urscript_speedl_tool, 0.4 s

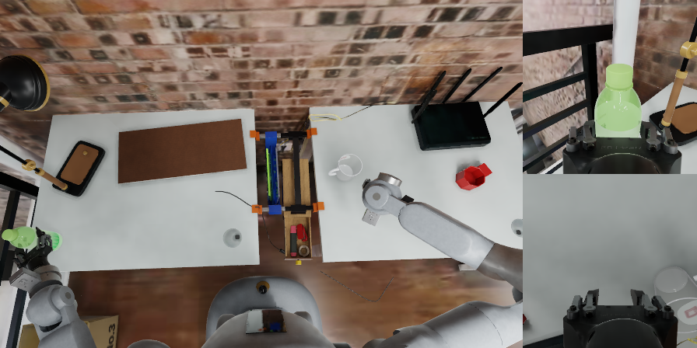R 396 1058 296, 28 89 34, -89 11 45, 50. L -720 998 123, -64 41 65, 71 -1 71, 62. Camera 1148, 0 95 31, 100 0 0

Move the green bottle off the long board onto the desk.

speedl(in_tool([0.000, 0.000, 0.000, 0.00, 0.00, 0.00]), a=5) # right
rq_move(129) # right
speedl(in_tool([-0.022, 0.000, 0.009, 0.02, -0.02, 0.00]), a=5) # left
rq_move(199) # left
